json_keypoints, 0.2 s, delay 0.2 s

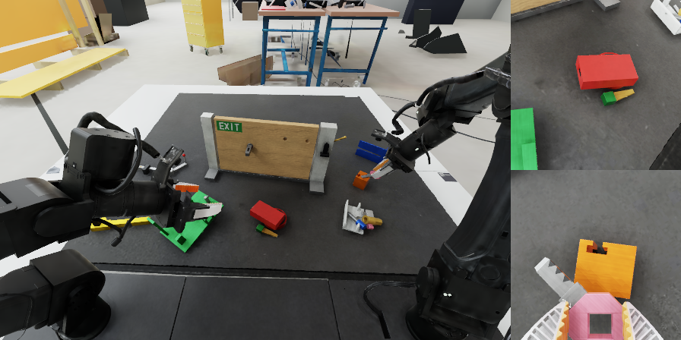R 372 -338 69, 19 40 -89, 85 -52 -5, 29. L 184 107 154, 49 -71 -50, -72 -65 22, 90. Camera -123 -2 487, 76 2 -65, 2 -100 0
{"right": {"points": [349.2, -386.9, 176.5, 351.5, -325.8, 70.4, 393.3, -351.1, 68.0]}, "left": {"points": [125.2, 193.0, 214.1, 144.5, 71.3, 166.6, 224.3, 143.5, 142.2]}}

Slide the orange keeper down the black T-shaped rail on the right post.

{"right": {"points": [334.5, -398.6, 197.1, 372.8, -371.1, 85.4, 383.7, -403.9, 86.4]}, "left": {"points": [125.1, 193.1, 213.9, 144.4, 71.3, 166.4, 224.2, 143.6, 141.9]}}
